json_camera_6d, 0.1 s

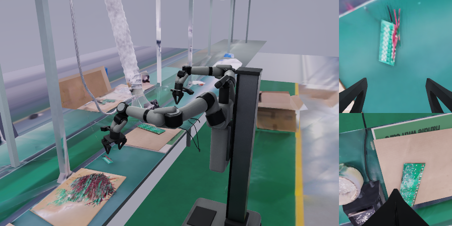R 50 -68 2011, -11 97 19, -54 10 -84, 0. L -306 202 1638, -16 86 49, 72 -24 65, 74. Base. Camera 830, 0 -94 -34
{"right": {"position": [0.050, -0.068, 2.011], "rotation": [0.837, 0.198, -0.510, -0.535, 0.102, -0.838], "gripper": 0.000}, "left": {"position": [-0.306, 0.202, 1.638], "rotation": [-0.676, -0.459, 0.576, 0.719, -0.239, 0.653], "gripper": 0.074}, "base": [0.000, 0.000, 0.000]}

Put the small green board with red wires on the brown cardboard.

{"right": {"position": [0.050, -0.069, 2.011], "rotation": [0.837, 0.199, -0.510, -0.535, 0.102, -0.839], "gripper": 0.000}, "left": {"position": [-0.306, 0.201, 1.638], "rotation": [-0.676, -0.459, 0.576, 0.719, -0.239, 0.653], "gripper": 0.074}, "base": [0.009, 0.004, 0.000]}
